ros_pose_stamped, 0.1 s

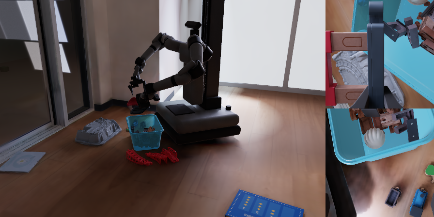R 370 -212 287, 4 62 -79, 91 -35 -23, 89. L 430 56 272, 5 -66 -75, -12 75 -66, 11. Base. Camera 892 1771 908, -32 -88 -34, -94 34 0
right_pose: {position: {x: 0.3696, y: -0.2118, z: 0.2866}, orientation: {x: -0.798, y: -0.505, z: -0.193, w: 0.265}}
right_gripper: {position: 0.0886}
left_pose: {position: {x: 0.4296, y: 0.0561, z: 0.2723}, orientation: {x: -0.065, y: 0.934, z: -0.351, w: 0.000}}
left_gripper: {position: 0.0106}
base: {forward: 0.0000, left: 0.0000, turn_left: 0.000}

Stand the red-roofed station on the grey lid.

right_pose: {position: {x: 0.3732, y: -0.1999, z: 0.2999}, orientation: {x: -0.823, y: -0.421, z: -0.218, w: 0.312}}
right_gripper: {position: 0.0896}
left_pose: {position: {x: 0.4296, y: 0.0562, z: 0.2722}, orientation: {x: -0.064, y: 0.935, z: -0.350, w: 0.001}}
left_gripper: {position: 0.0000}
